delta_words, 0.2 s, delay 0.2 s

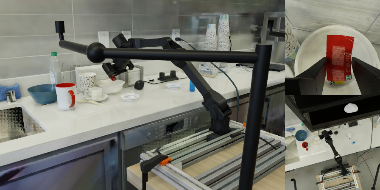R -160 299 1400, -51 73 45, 66 0 76, 32. Camera 397, 0 28 96, 100 0 0

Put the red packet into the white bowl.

R left 7 down 20 away 6 tipaway 0 close 5
